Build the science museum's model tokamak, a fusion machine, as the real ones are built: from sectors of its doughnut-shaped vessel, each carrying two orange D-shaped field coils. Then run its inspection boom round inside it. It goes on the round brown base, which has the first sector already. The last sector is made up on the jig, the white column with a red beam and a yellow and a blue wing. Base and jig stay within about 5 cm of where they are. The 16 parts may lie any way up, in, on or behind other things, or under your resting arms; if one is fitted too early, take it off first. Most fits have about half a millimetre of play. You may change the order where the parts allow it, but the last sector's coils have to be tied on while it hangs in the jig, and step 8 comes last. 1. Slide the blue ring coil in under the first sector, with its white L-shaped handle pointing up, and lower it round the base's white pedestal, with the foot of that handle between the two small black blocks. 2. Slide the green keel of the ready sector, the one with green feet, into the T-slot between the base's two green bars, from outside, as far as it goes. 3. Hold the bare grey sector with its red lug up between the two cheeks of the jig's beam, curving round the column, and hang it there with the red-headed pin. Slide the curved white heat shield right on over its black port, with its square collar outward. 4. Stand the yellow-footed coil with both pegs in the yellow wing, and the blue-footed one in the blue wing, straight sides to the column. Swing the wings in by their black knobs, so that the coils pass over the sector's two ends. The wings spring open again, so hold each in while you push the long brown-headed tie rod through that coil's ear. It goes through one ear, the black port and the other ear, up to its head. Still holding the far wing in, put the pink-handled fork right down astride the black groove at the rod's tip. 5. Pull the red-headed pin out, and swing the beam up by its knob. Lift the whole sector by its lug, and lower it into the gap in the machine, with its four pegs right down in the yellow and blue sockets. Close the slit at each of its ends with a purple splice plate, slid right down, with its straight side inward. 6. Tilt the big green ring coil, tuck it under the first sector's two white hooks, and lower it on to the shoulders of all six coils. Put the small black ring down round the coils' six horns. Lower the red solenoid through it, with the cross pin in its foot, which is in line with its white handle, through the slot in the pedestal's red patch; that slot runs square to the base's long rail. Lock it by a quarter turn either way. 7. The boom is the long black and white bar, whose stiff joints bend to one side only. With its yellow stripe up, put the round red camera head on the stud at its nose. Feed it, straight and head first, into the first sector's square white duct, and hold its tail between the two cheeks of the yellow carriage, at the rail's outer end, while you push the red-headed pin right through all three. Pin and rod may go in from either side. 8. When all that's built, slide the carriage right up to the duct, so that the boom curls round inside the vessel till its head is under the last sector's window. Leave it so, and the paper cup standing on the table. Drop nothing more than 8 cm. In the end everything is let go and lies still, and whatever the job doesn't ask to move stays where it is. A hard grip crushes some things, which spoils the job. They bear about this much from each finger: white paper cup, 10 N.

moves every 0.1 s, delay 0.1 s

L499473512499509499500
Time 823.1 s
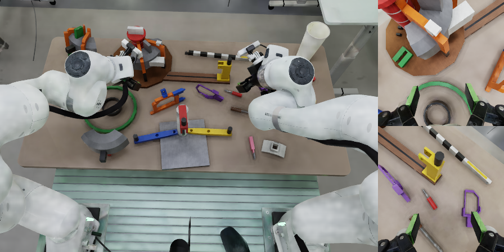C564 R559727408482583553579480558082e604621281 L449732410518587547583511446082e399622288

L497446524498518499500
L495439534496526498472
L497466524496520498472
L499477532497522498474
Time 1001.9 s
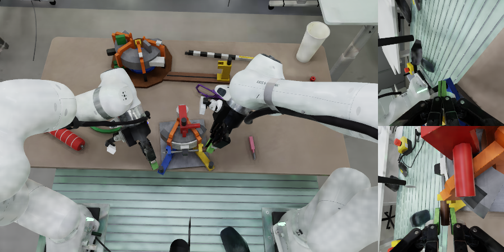C564 R521733340454575452491550586015e613622290 L477747329537564433469576557000e408623296

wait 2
R500500500500500500526
R500500500500500500526
R500500500500500500526
R500500500500500500519
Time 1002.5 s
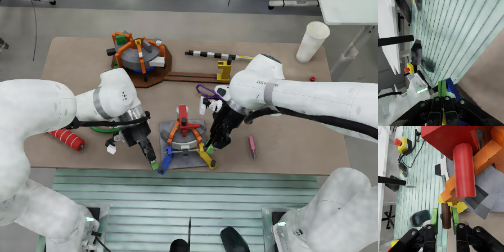C564 R521733340454575452491550586026e613622290 L477747329537564433469576557000e408623296

R500500500500500500511
hold
hold
hold
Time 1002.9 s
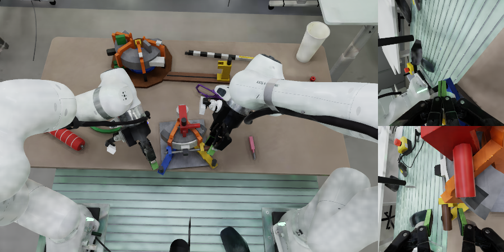C564 R521733340454575452491550586041e613622290 L477747329537565433469576557000e408623296

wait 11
R505492505
R510484510
R520477518499496503500
R525477521498493506500
R531491525496482515500
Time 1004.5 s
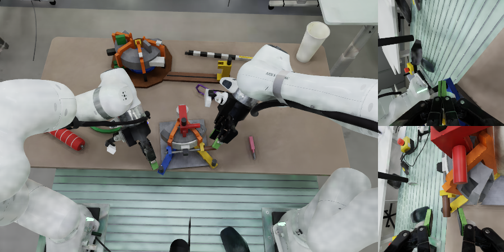C564 R526726345453573450487550586041e614622291 L477747329537564433469576557000e408623296

R531503524495474521500
R520509518495481515500
R519508521495480516500
R524503519496475521500
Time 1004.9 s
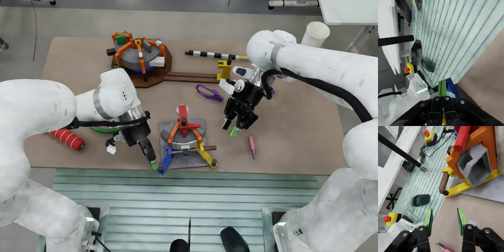C564 R537727353455559433452547574041e600624304 L477747329537565433469576557000e408623296

R526504520495482516500
R524513523495481516500
R525510519496473523500
R539523529492469526500
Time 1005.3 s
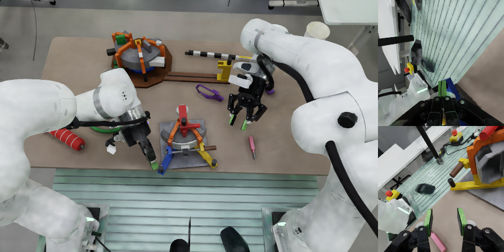C564 R547729359465544417421533551041e582634320 L477747329537565433469576557000e408623296

R539538532492469525500
R526537522495475520500
R518532518497481515500e550527543
R513526513499490512500e558515534
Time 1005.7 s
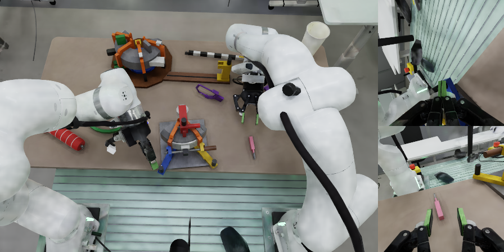C564 R560742369489528405402510514041e576654343 L477747329537565433469576557000e408623296

R513526510499492509500e546519528
R503517505499495505500e523515516
R498505501
R497498500
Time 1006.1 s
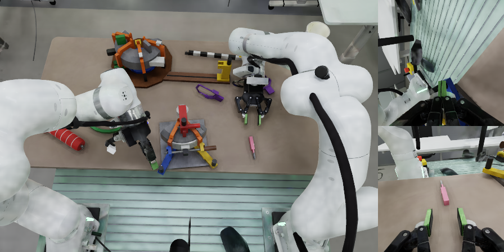C564 R564750372495526404400501506041e590659352 L477747329537565433469576557000e408623296

hold
hold
hold
hold
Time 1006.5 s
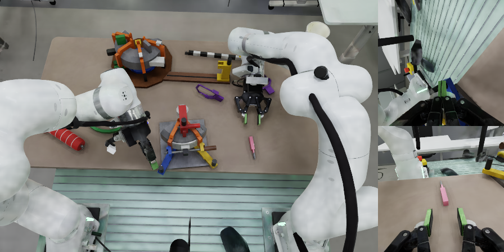C564 R564750372495526404400500505041e590659352 L477747329537565433469576557000e408623296

R498503489
R498506480500501501500
R497507476e513486493
R499504486e518492497
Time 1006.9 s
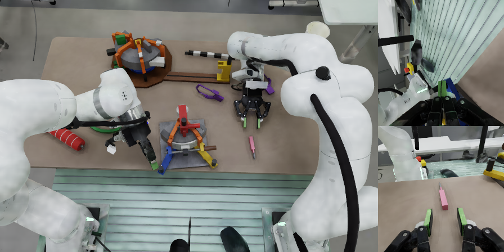C564 R563751367494526403400500506041e590657350 L477747329537565433469576557000e408623296

R500502491
R502503490
R498504487
R498503490e515497499
